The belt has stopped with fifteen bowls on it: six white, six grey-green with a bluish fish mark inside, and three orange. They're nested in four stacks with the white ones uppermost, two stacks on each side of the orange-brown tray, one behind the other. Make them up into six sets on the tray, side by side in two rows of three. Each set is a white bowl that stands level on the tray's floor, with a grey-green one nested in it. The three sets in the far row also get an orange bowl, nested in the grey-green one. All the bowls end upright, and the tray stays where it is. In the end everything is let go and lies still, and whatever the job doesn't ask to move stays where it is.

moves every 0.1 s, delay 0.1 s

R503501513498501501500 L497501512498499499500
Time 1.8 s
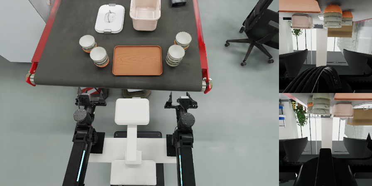C568 R554684323502512599400500502084 L433688328504516599400503504084

R507503526497501503500 L493502523496499498500
R512498545496503507500 L489497541493498495500
R513491559496504510500 L487490554492497493500
R515488568494506513460 L485491563488496491460
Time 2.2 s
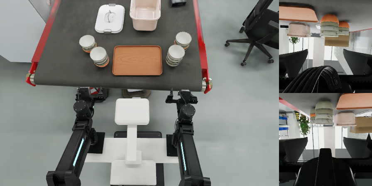C568 R558689334504525597400495506084 L430693338502530595400508500084

R517493569491507515460 L484496563483495490460
R517500567486507517465 L484503562478494488465
R517506566483507519484 L484510559474494487483
R516510564482508519494 L484513557473494487494
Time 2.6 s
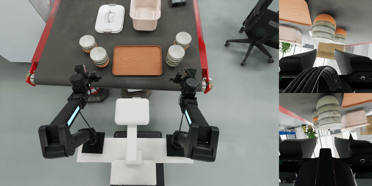C568 R565687360507539592404478517039 L423691363500550586402519489040

R516511563481508519500 L484513556473494487500
R515512563482507517500 L485514555474494488500
R515512563483507515500 L485514553476494489500
R513513553487505512500 L487514544481496492500
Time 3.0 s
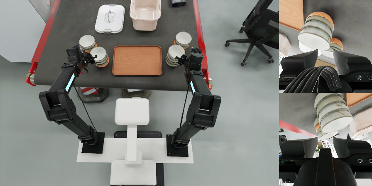C568 R572689386505559581413463532036 L416693388502574568407527474036

R512512545490503509500 L489513537486497494500
R507509525494502505500 L495511519491499496500
R501506508496501502500 L500508504495500498500
R499504501 L501505498
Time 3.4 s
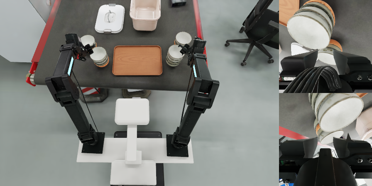C568 R576692400502567574418459540036 L413696400505582557410528466036

R499502503 L501503500
R499503503 L501503501
R499502503 L501503501
R499502502 L501503501
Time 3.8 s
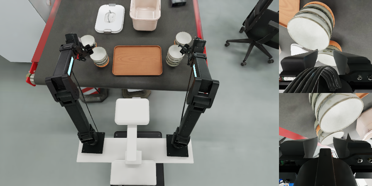C568 R576693400501568573418459540036 L413696400505583556410528466036

L501503500
hold
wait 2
R499511502
R498522504501500500500
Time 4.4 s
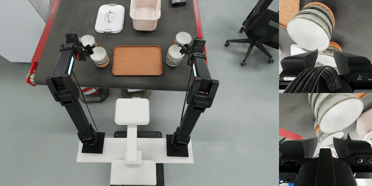C568 R576693401501568573418459540036 L413697400505583555410528466036

R498527503
R498525501
R500516501
R500512501
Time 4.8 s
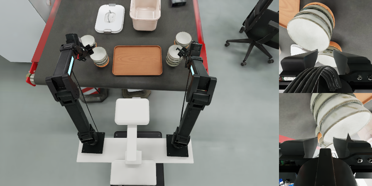C568 R575702402501568573418458540036 L413697400505583555410528466036

R501507500500500500464
R501504500500500500464
R501502500500500500478
R500501500500500500492
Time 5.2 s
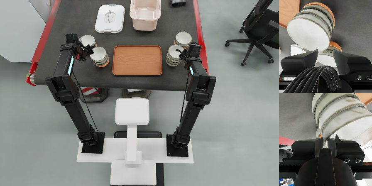C568 R575704402501568573418458540009 L413697400505583555410528466036

R500501500500500500492
R500501500500500500492
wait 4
R500491499
R500481499
R501470499
R501459502
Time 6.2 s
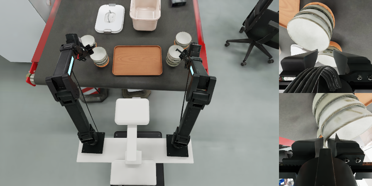C568 R575703401501570572419459541008 L413697400505583555410528466036

R494449505504498499492
R486445507503497499492
R464469513502495499492
R446493517502494498492
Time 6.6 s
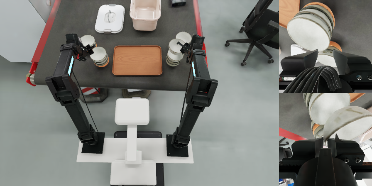C568 R573690402501569572418459540008 L413697400505583555410528466036

R436516519500493498492
R439521520501493498492
R445517523504494498492
R447515525505494497492
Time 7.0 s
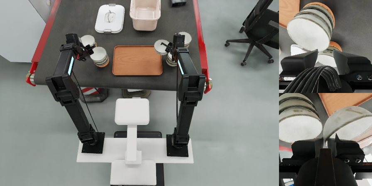C568 R548697409494571570412463531008 L413697400505583555410528466036

R445515525504494497492
R443517524503494498492
R443517523503495499492
R444519522503495499492
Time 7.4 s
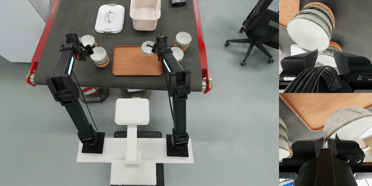C568 R529706416491570570409466523008 L413697400505583555410528466036

R452516519503497499492
R459513516502498499492
R479502511
R495494506
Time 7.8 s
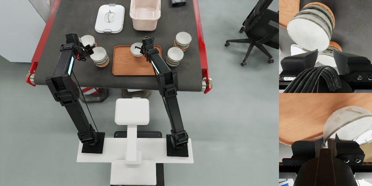C568 R509716423487570570407468516008 L413697400505583555410528466036

R504490505503502500492
R505489506503503501492
R502489506503502501492
R500490505503501501492
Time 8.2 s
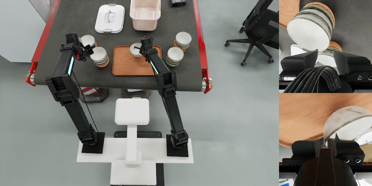C568 R507718423488571570407469517008 L413697400505583555410528466036

R501492503
R501495502
R501496501
R500497501
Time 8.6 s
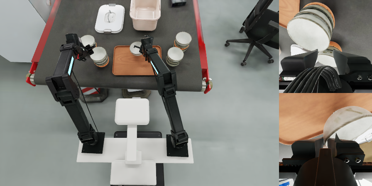C568 R507716424488569571407468517008 L413697400505583555410528466036

R500497501
R500498501
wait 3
R500504497500500502492 L501508501502500500500
R501509494499499503492 L502517503505501500500
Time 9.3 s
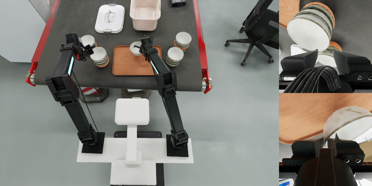C568 R508716424488569571407467517008 L413698400505583555410528466036

R500514495499499503492 L502517504505501500500
R499517497 L501509506505500501500
R498515498 L500504506504500501500
R497513499 L500505503
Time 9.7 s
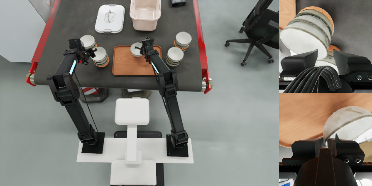C568 R508718423487568572408465517008 L414705400506581558410530468036

R498513498499499500516 L499503501501500500464
R498512497498499500516 L499501500500500500464
R498510497498499500513 L499500500500500500477
R499512494497499499500 L501499501500500500494
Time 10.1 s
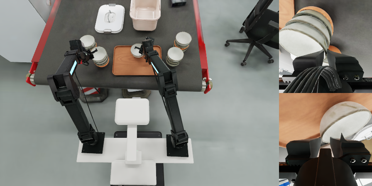C568 R508718424486567573408464516021 L414706401505581559410530468007

R500504494496499499500 L501499501500500500494
R500495493496499499500 L501499501500500500494
R503482494497500499500 L501489500
R506472497499502500500 L501479500
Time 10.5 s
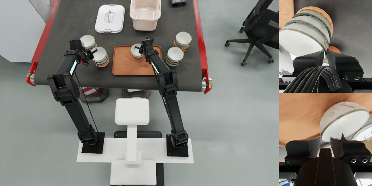C568 R508716424486568572408464516023 L413706400505581559410529468007

R522470498499505500512 L501468500
R537473499499508499512 L501460501
R551482500500510499507 L503447500503503500494
R559492500500512499500 L505438500503505500494
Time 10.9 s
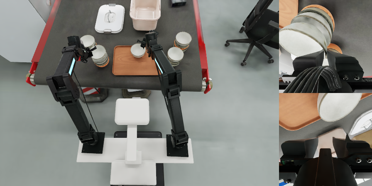C568 R515701425489564576410461520034 L414698400505583556410528467007

R561498501500513499500 L530457498502509500494
R558498501500513500500 L553481496501511500494
R556496502501513500500 L567508496500514500494
R558495502502514500500 L564520497500515500494
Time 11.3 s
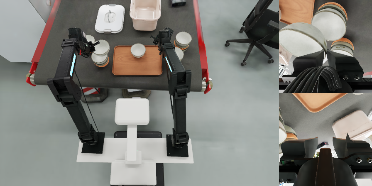C568 R539696426502562578415460534034 L427688399512583555406528478007

R559496502502514500500 L557520500502514501494
R558497501502514501500 L556519503503514501494
R558497501501513501500 L559524503502514500494
R557496502501512500500 L560527501501514500494
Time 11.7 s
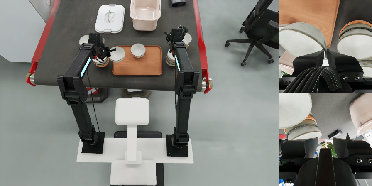C568 R558693427514558580421457545034 L447697397520584551404527494007

R557502503501511500500 L560527502502513500494
R557513502499510500500 L560525503502512500494
R546525501498507501500 L552521503502509500494
R535530500498505501500 L544516503502505500494
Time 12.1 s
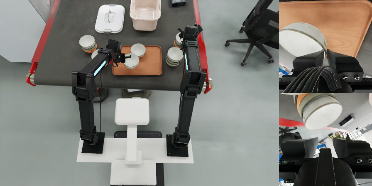C568 R583690429527554580430454555034 L473712395529585544404526513007

R515524500 L523504506504501499494
R502515500 L508495508504499498494
R497510499 L499492508503498498494
R497510499497499500500 L497493506502498499494
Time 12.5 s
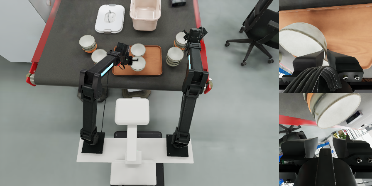C568 R590694429530554579432453557034 L482716395530585543405525517007

R497510499497499500500 L499493505
R498511498497499500500 L501494504
R498510498497499500500 L501495504
R499507498 L500496503
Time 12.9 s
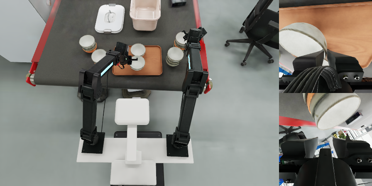C568 R590695429529554579432454557034 L481715396530585544405525516007

R499505499 L500497502
R499503499 L500498501
R500501500
hold
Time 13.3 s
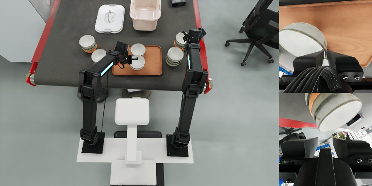C568 R589696429529556578432455558034 L482715396530584545405525516007

hold
hold
R501498500
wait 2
R502508505 L498508500501500499494
R503516511 L497516499
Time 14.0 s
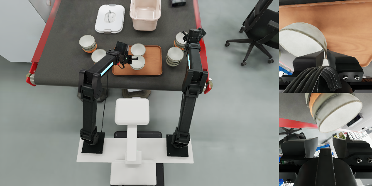C568 R589697429529556578432455558034 L482715396530584545405525516007

R503522509 L498520498
R502522505 L501518499
R501513503 L502516499
R501509502 L502516497
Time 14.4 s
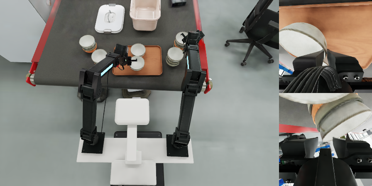C568 R590704432529557577432455558034 L481719397530583547405526516007

R500505501500500500465 L501513497499502500518
R500504500499500500465 L501509498499502499518
R500503499499500500479 L501508497499501500513
R497500501500499501492 L499510494497501501500
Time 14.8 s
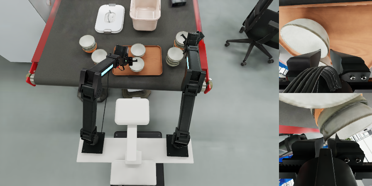C568 R591706432530557577432456559009 L481720398532582548405527517022

R497499502501499501492 L498500494497500502500
R497499501501499501492 L497490493497500502500
R498491501 L494473496
R498483501 L492460499500498501500
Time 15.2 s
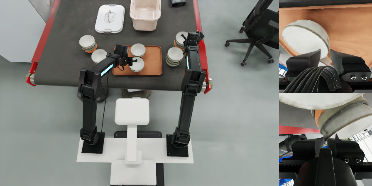C568 R591707432530557577432456559008 L481718397532583546405527516023

R498474501 L473460505502493501513
R499466501 L455468510502488500513
R497459501 L439484516502484500507
R496455500503501499492 L434493519503482500500
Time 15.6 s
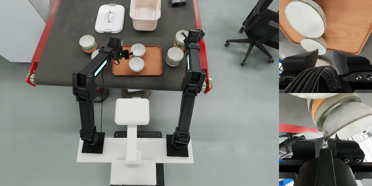C568 R590701432527559576432456558008 L471703401529580553405529509035

R479461495503501498492 L435499520505481500500
R463468490502502498492 L438500519505481499500
R450482489502501498492 L437500520506480499500
R446494489503501498492 L436500521506478499500
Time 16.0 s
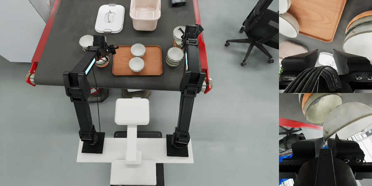C568 R580691429528559576430458558008 L446701409516576564405530488035

R451501488503503498492 L436504521506478499500
R454501488503504498492 L437507521505479498500
R455499488504504498492 L435505521505480498500
R454499489505503498492 L435503521505481498500
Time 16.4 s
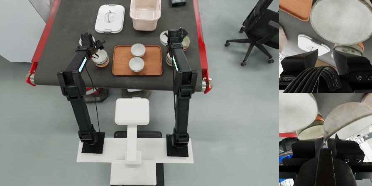C568 R558695424528560575428461558008 L422701418499569572412534466035

R458508490505504498492 L436504520504482499500
R461516490504504499492 L437506520503484499500
R474520493503504499492 L445508515501488499500
R486523497503504499492 L454510511499491499500
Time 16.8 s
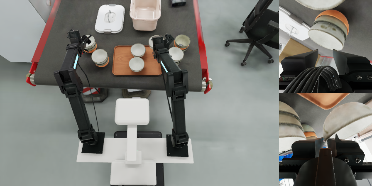C568 R540702419529558576427462557008 L398699427484563576422539452035

R499512500503505499492 L475511505498496499500
R506499502504505499492 L493512499497499500500
R506490503505504500492 L502511498497500500500
R505490502504503500492 L502510499
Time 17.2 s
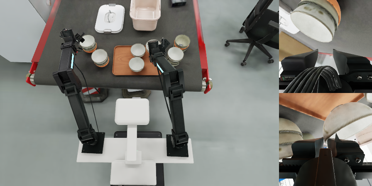C568 R536709418530558575427463558008 L389699430480562576425540447035

R505492501503503500492 L501510498
R505491501503503500492 L500510498
R505492501503503500492 L500509498
R503494501 L500506498
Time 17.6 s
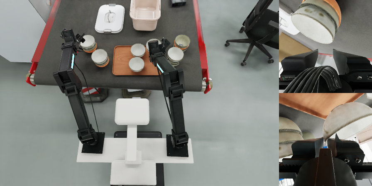C568 R537708418531557576428461558008 L389700430481563575425540447035

R502498501 L500503499
hold
hold
hold
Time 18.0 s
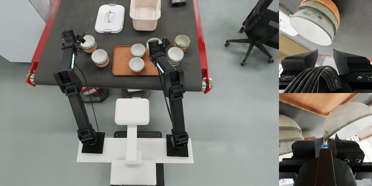C568 R538707419532556576429461559008 L389701429481564575425539447035

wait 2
R501510499499500501492 L499509504
R502520497498500502492 L498517509
R502528497497499502492 L498520508
R500532496496499503492 L499516505
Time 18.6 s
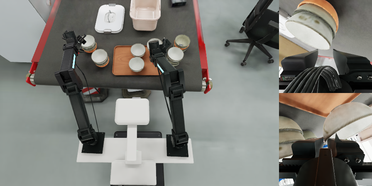C568 R539710418532556576430460559008 L389707431481565574425539446035

R498527498498499502492 L499507504
R497521500 L500506503
R498515501 L500505502501500500465
R498513500 L500502501501500500465
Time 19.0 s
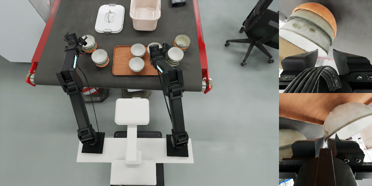C568 R539718418532559575431461560008 L389711432481564574425539446029

R498508500500499501516 L500499501501500500478
R498506499499499501516 L501498502501500500490
R498506499499499501512 L501498501501500499490
R498508497497498500500 L501498501501501499490
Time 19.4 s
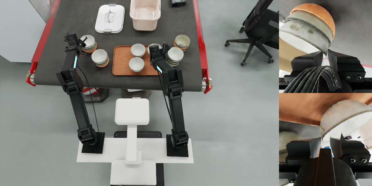C568 R539719418531557576431459560022 L388711431480564574425538446011

R499498496497498500500 L501488501
R499489495497498500500 L501478501
R501476495497499500500 L501466501
R502471495497498500500 L501458502
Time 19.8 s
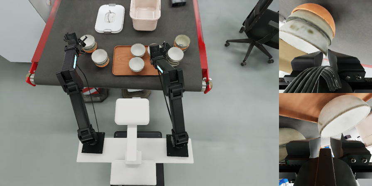C568 R539715418531557576431458559022 L388709431480566573425538445011

R502461494494494500513 L514452499503499501490
R502452493492491500513 L527450496
R504447492489487501507 L550461493503498501490
R506450490487484501500 L563475491503498500490
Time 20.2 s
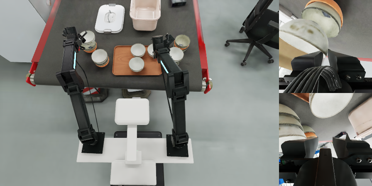C568 R540695418525560576429459557034 L395697430479566572425536444011

R524475482485482501500 L568488490503497500490
R538498476484481501500 L565493490504496500490
R546523475484481501500 L561491490505494501490
R546537476484481501500 L559488491506493501490
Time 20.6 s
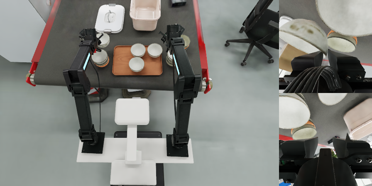C568 R552683413509570571420463547034 L422699424478568570425534443011

R540542478486481502500 L558496491506494501490
R538541479488482503500 L557504491505494501490
R533537481491486502500 L540515494504494500490
R528533483493489501500 L526524497504495500490
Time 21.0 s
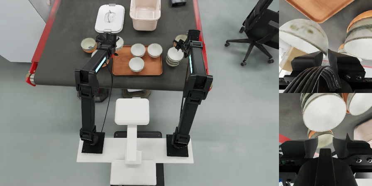C568 R571695406496579561413467538034 L447702419475566570426533442011

R510520490496492501500 L507518500503495500490
R499512495497495502500 L495502502503495501490
R493507497498496502500 L493487505505496500490
R493506497498497501500 L494486505505497500490
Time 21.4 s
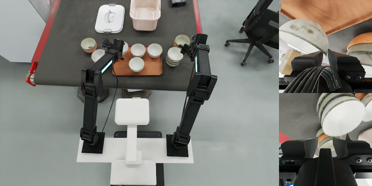C568 R577700403492581558411468534034 L452711417473567569427532440011

R494505497498498501500 L496487504505497500490
R495506497498498501500 L496487504504498500490
R496505497 L497489503503498500490
R498504498 L498491502
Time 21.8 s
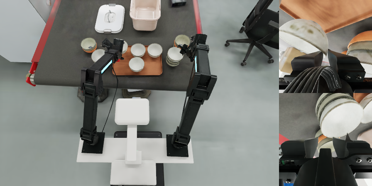C568 R576701402491582557411468532034 L451710418472566570428533439011

R499503498 L499493501
R499502499 L500495501
L500498501
hold
